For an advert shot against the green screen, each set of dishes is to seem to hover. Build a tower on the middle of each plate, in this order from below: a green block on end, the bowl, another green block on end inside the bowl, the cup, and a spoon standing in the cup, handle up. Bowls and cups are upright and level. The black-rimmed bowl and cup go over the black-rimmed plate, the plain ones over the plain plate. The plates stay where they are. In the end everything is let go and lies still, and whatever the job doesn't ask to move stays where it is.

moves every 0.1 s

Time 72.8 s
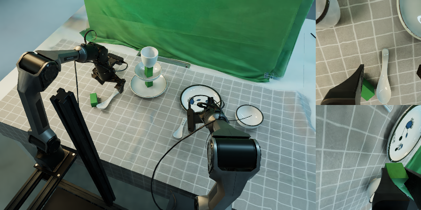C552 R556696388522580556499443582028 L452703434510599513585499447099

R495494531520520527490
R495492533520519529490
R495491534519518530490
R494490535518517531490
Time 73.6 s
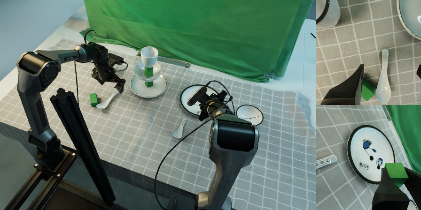C552 R554694407501563577570444545028 L452703434510599513585499447099

R493488533513512536490
R494487533511510537490
R494487533510509538490
R494491531509506536490
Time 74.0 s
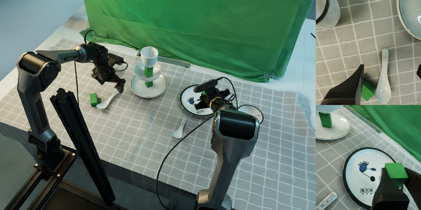C552 R553693417489552584592473529028 L452703434510599513585499447099

R494494528508505534490
R495505522506503526490
R496513516504501518490
R497516511503500510490
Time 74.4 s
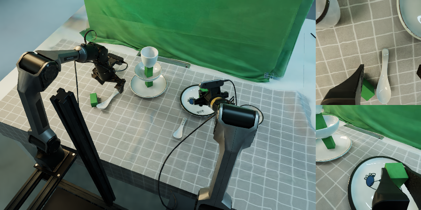C552 R551698422479545587597499524028 L452703434510599513585499447099

R498515508503500505490
R499506507504500502490
R500499505504500500490
R500495504503500500490
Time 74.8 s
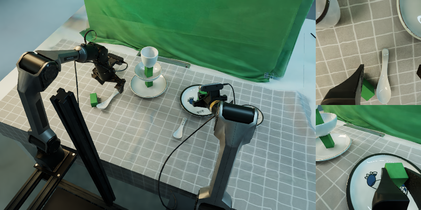C552 R551701423478544587597501524028 L452703434510599513585499447099

R499495504
R499495504
R499495503
R499495503
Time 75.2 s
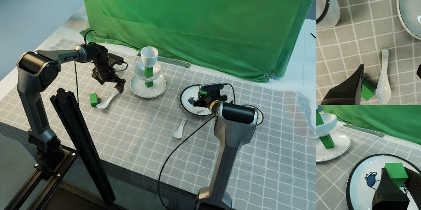C552 R551701423478543587597501524028 L452703434510599513585499447099

R499496503
R499497502
R499499501
hold
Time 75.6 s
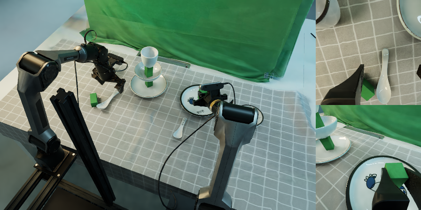C552 R551700424478542588597501524028 L452703434510599513585499447099

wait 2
R499505501
R498510502501500501490
R498512502
R499512501
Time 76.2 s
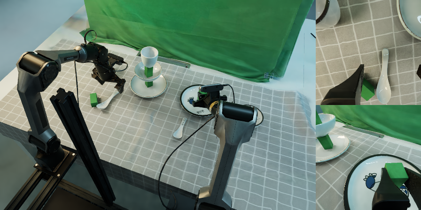C552 R552703424478541589597501523028 L452703434510599513585499447099

R499509500
R499508500
R498505499
R498503499
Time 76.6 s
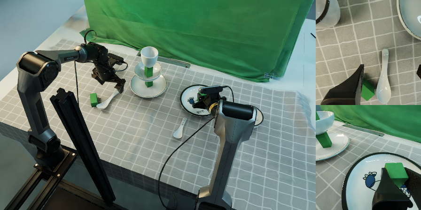C552 R552705425478541589597501523028 L452703434510599513585499447099

R498502499
R499502499
R499502498
R499502499
R499502499
R499502499
R499502499
R499501499
hold
R500502499
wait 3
R500501499499500500530
R500501499499500500530
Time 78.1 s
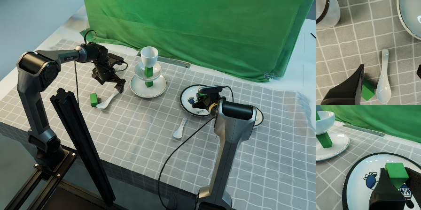C552 R551705425478540589597501523042 L452703434510599513585499447099

R500501499499500500524
R500501499500500500506
hold
hold
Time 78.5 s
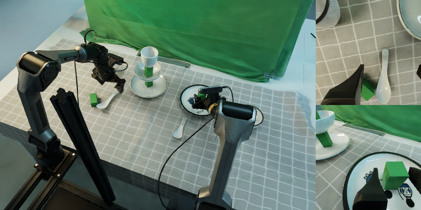C552 R551705424478541589597501523057 L452703434510599513585499447099

hold
R503496495
R505492490
R507484482499500500500
R510475477
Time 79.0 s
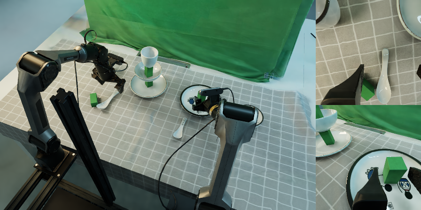C552 R551704420477542588597502524057 L452703434510599513585499447099

R522471469498508494500
R534472462494514489500
R546481464489521485500
R554489468485526484500
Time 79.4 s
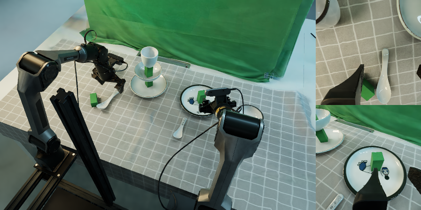C552 R558696410490548587599494514057 L452703434510599513585499447099

R559495471481529487500
R561499471478529491500
R560498472477528498500
R558495473477527503500
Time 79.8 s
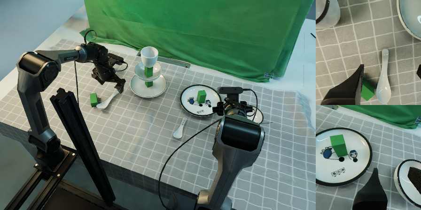C552 R580696400525569568597481483057 L452703434510599513585499447099

R558494472478526512500
R554495472480524519500
R547499474484520525500
R543501475487517527500
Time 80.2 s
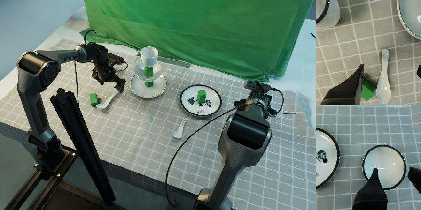C552 R598694391526586544591494459057 L452703434510599513585499447099

R535501480492511525500
R527500484496508522500
R520499488499505518500
R516498491500503516500
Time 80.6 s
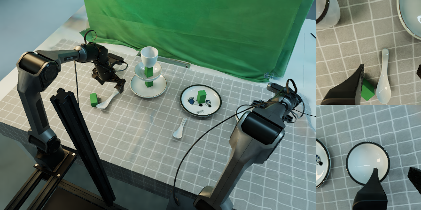C552 R607695386511592538586510450057 L452703434510599513585499447099

R509497495501501510500
R504497497501500505500
R500497499
R500497500
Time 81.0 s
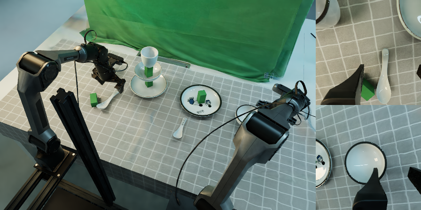C552 R609695385504592538584517448057 L452703434510599513585499447099

R501497500
R501497500
R501497500
hold
hold
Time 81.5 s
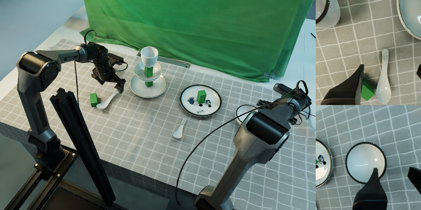C552 R610694385504592539584518449057 L452703434510599513585499447099

hold
hold
hold
R499510504500500500489
R498520508500500500489
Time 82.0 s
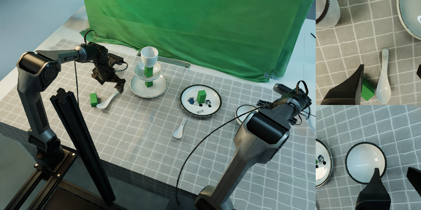C552 R610695385503592538584519448050 L452703434510599513585499447099

R498528510500500500494
R497532511
R496528511
R496523510
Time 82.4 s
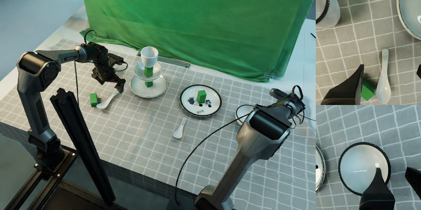C552 R610705388503592538583519448047 L452703434510599513585499447099

R497517507
R498514506
R498509504
R497506503
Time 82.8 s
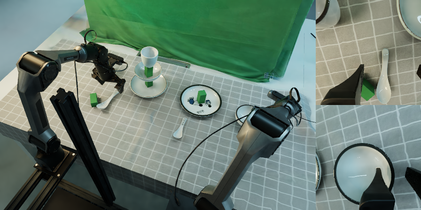C552 R610708389503592538583519448047 L452703434510599513585499447099

R497503502
R497503502
R497503502
R497503502
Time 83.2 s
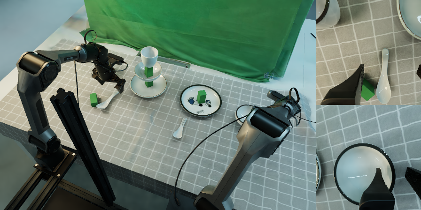C552 R610708389503592538583519448047 L452703434510599513585499447099

R497502501
hold
hold
hold
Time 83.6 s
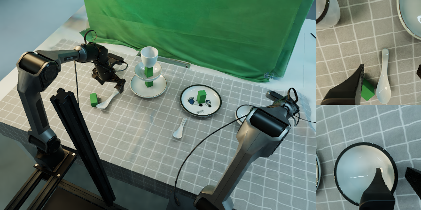C552 R609709390503592538584518448047 L452703434510599513585499447099

hold
R500499500500500500460
R500499500500500500460
R500499500500500500468
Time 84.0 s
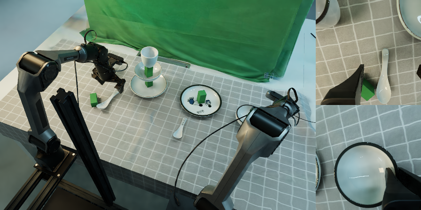C552 R609709390503592538584518448011 L452703434510599513585499447099

R500499500500500500487
R501500500500500500491
R501499500500500500491
R501499500500500500491
R501493500
R500487500
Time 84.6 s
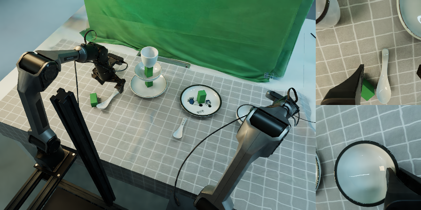C552 R609709390503592538584518448010 L452703434510599513585499447099

R499476501
R498465502
R486454510501499499491
R474449516501498499491
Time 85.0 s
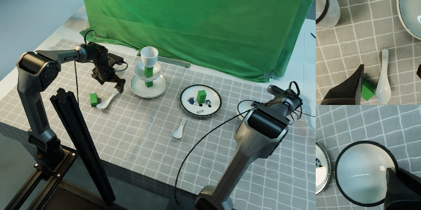C552 R607700391502593538584519449010 L452703434510599513585499447099

R457453526501497499491
R447459531501496500491
R443465534501496500491
R442468534501496500491
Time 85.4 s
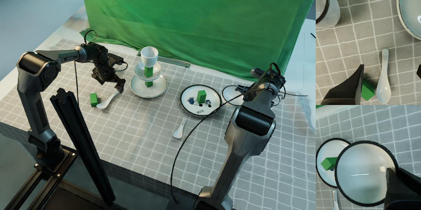C552 R589689402499593538587519454010 L452703434510599513585499447099

R442469534501497500491
R442469534501497499491
R448476531501497499491
R453485528
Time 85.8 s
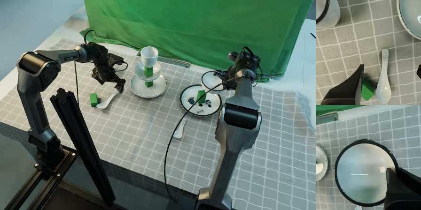C552 R569681414498592539590519460010 L452703434510599513585499447099

R468501520499499500491
R481512513
R494517507
R500516505
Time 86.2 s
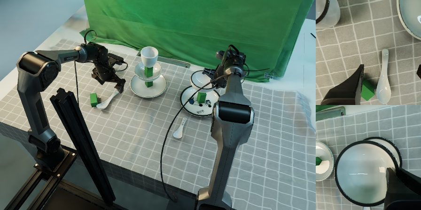C552 R562684418496593537590519461010 L452703434510599513585499447099

R503510504
R503503503
R503498503
R503497503
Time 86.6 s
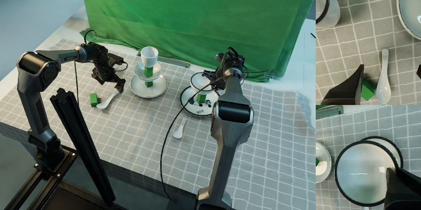C552 R562687418497593536590519460010 L452703434510599513585499447099

R503497502
R503497503
R502498502
R501498501
hold
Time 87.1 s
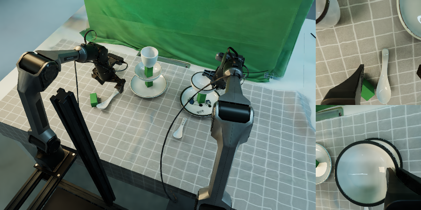C552 R562687419498593538590518460010 L452703434510599513585499447099

hold
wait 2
R501504499501500499491
R501508499501500498491
R501510499
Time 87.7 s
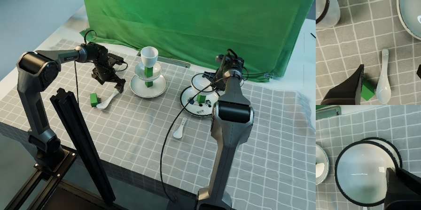C552 R563690418499593537590518459010 L452703434510599513585499447099

R501509500
R500506501
R500505501
R499503501
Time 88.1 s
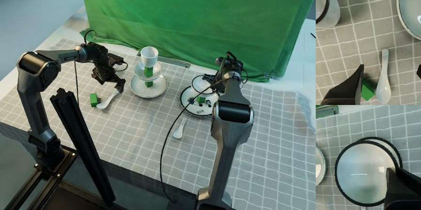C552 R563692418500592538590517459010 L452703434510599513585499447099

hold
hold
hold
R499500500501499500537 L500500500500500500460
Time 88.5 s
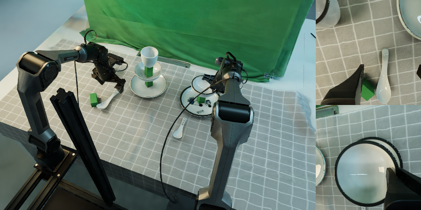C552 R563692419500592539590517459014 L452703434510599513585499447092

R499500500500499500537 L500500500500500500460
R499500500500499500527 L500500500500500500460
R499501499499499500508 L500500500500500500480
L500500500500500500493
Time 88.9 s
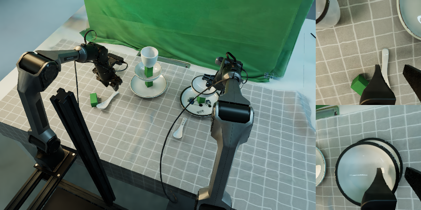C552 R563692419500592539590517459045 L452703434510599513585499447046

hold
hold
hold
R501495497 L500502501
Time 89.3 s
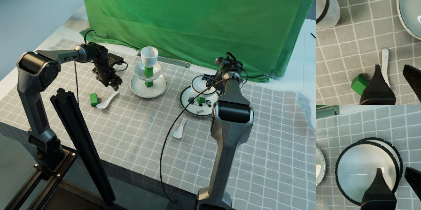C552 R563692419500592539590517460045 L452703434510599513585499447045

R503489495 L501504501
R503479491 L501508501
R503470489 L502511501
R503462476501501499500 L503519502
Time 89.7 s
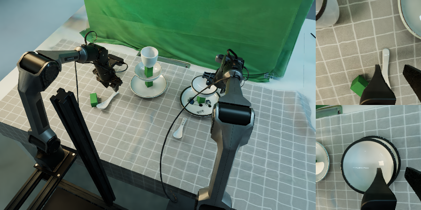C552 R562686416499592538591517461045 L452704434510599513585499447045

R504459463502501498500 L503524503
R504467446504501496500 L503527504
R503477435505501495500 L504528504
R504486430508501493500 L504525504
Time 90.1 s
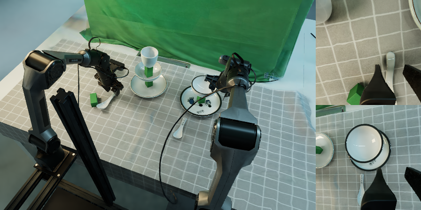C552 R561674401501591542591516462045 L452711435509599513585499447045

R504489431512501491500 L504521503
R504490432516501489500 L504516502
R504490433518502488500 L504513502
R504490439520503488500 L503509501
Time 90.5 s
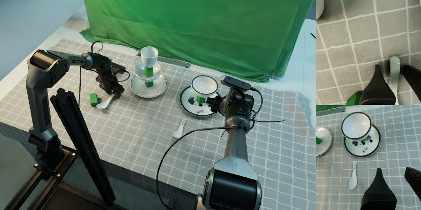C552 R560670373511581557592513464045 L453717435509599513585499447045

R504490444521503487500 L503506501
R505492457519503488500 L503504500
R505493467517503490500 L502504500
R505495476514503492500 L502504500
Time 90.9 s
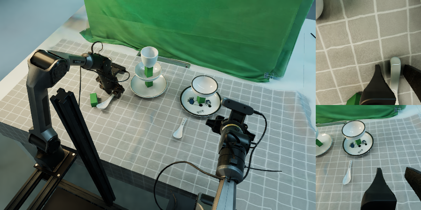C552 R560667358522566572593508464045 L453717436509599513585499447045

R503495480512503493500 L503504500
R503497489508503496500 L502504500
R503498496504502498500 L501503499
R504499500502502499500 L501503499
